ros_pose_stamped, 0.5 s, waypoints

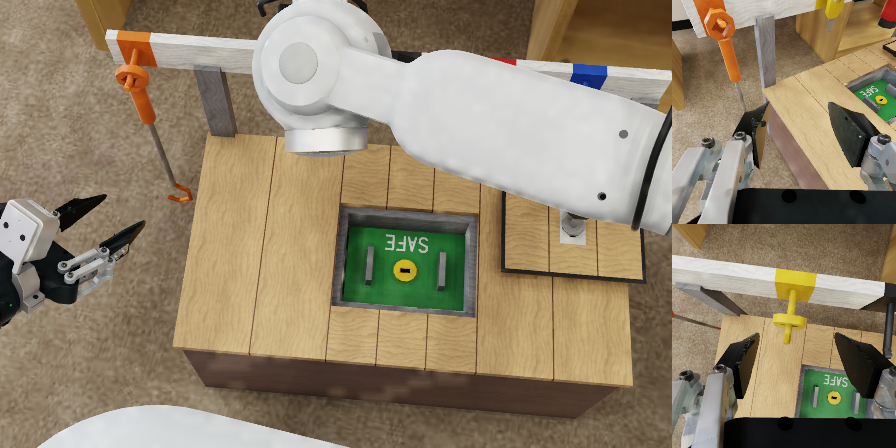R 547 118 426, 46 13 -88, 26 -97 0, 64. L 381 287 391, 79 -36 -50, -41 -91 0, 51. Camera 90 -6 1184, 38 9 -92, 22 -97 0
right_pose: {position: {x: 0.5473, y: 0.1182, z: 0.4256}, orientation: {x: -0.961, y: -0.125, z: -0.246, w: 0.034}}
right_gripper: {position: 0.0635}
left_pose: {position: {x: 0.3807, y: 0.2867, z: 0.3909}, orientation: {x: 0.847, y: -0.180, z: 0.488, w: 0.107}}
left_gripper: {position: 0.0513}

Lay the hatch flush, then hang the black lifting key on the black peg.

right_pose: {position: {x: 0.4870, y: 0.0066, z: 0.4179}, orientation: {x: -0.922, y: -0.113, z: -0.369, w: 0.045}}
right_gripper: {position: 0.0640}
left_pose: {position: {x: 0.3807, y: 0.2868, z: 0.3909}, orientation: {x: 0.847, y: -0.180, z: 0.488, w: 0.107}}
left_gripper: {position: 0.0519}
